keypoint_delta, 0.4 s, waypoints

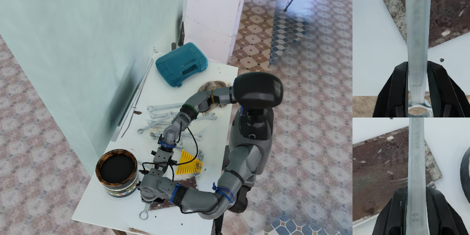R -70 908 425, -28 71 -64, -95 -12 29, 16. L -100 910 327, -9 99 7, 95 11 -28, 16. Camera 980, 0 79 61, 100 0 0

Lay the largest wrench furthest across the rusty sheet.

R500500500533504490467496510 L500501500485498505514501496
